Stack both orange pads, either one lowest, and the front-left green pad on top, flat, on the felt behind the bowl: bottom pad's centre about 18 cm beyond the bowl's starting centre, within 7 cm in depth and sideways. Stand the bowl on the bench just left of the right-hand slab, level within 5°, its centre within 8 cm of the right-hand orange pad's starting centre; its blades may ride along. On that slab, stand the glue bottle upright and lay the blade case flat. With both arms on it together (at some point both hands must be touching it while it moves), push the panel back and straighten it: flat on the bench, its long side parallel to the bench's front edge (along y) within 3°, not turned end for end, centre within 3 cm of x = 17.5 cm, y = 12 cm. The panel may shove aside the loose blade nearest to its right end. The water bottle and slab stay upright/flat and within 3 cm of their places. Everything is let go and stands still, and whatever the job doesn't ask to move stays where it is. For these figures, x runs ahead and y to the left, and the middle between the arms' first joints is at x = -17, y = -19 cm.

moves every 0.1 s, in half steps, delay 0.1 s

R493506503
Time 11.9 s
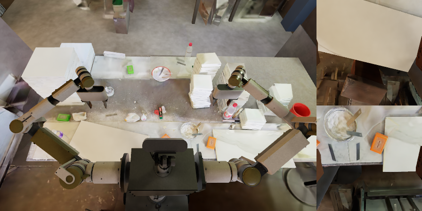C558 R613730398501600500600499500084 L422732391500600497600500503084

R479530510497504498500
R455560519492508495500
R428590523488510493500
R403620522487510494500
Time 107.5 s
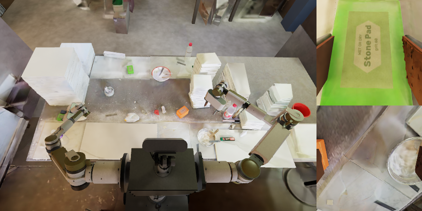C558 R614784419500600500563500422083 L312836425430571505507500600053

L517438503500510500490
L536422504500520500490
L549422505501530498490
L558426506501536498490
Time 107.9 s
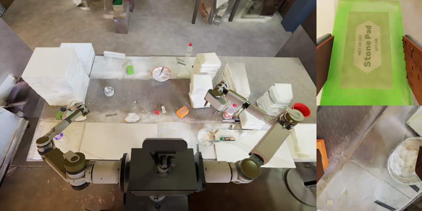C558 R614784419500600500563500422083 L318823425431571512518500598053

L560428502502536501490
L562428503502536501490
L563426502500536500490
L562426503500536500490
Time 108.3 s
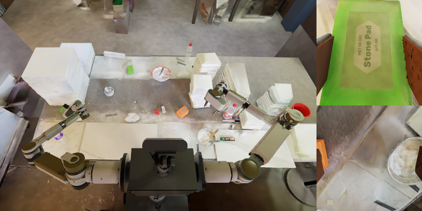C558 R614784419500600500563500422083 L332807426437571531545500589053

L563428505500536500490
L565428506502536501490
L556434505502536501490
L550442503500536500490
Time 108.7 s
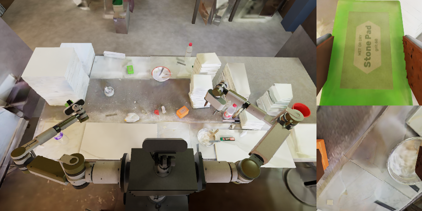C558 R614784419500600500563500422083 L347792428448571548569500573053

L523468501500518500490
L501492498
hold
hold
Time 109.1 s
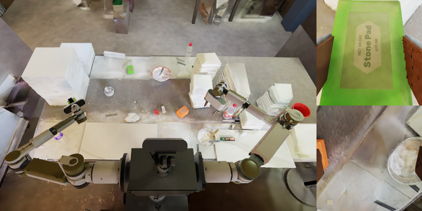C558 R614784419500600500563500422083 L352786428455571554577500563053

L504502505500502500490
L522510518498506499490
L546522536496514500490
L571532552494522498490
L596542565492526497490
L620550576491530499490
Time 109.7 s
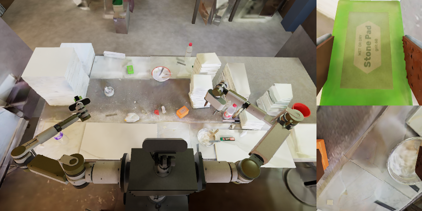C558 R614784419500600500563500422083 L363791437462573557584502554053

L646554583492536497490
L671556582492542497490
L693556577492544497490
L716556570492546497490
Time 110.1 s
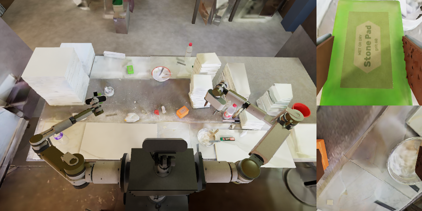C558 R614784419500600500563500422083 L396803455480577561596503527053

L734552560494548498490
L751548545497550498490
L763540529498552496490
L769530509499550494490
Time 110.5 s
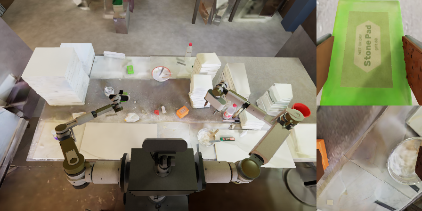C558 R614784419500600500563500422083 L446814466504580560599503490053

L769520493502548494490
L767512475503548495490
L759502458505546496490
L746492445506542494490
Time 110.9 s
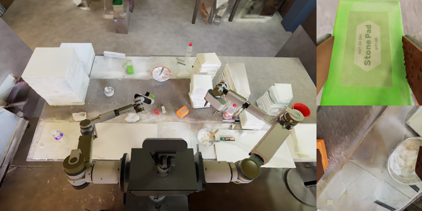C558 R614784419500600500563500422083 L503817464528578556589500454053

L727486437506540494490
L704480432506536494490
L676476431506530494490
L650476434506526494490
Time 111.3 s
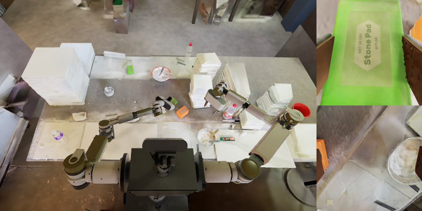C558 R614784419500600500563500422083 L549814451546574549572500431053

L618480444504520493490
L583484458503514495490
L547490475503508499490
L518496490
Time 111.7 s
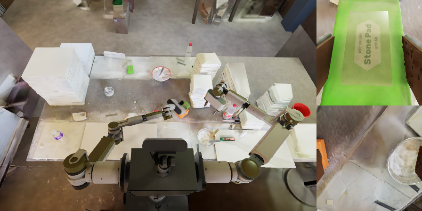C558 R614784419500600500563500422083 L571810441555571544563500422053

L504500498
hold
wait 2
L500508500
L498516499
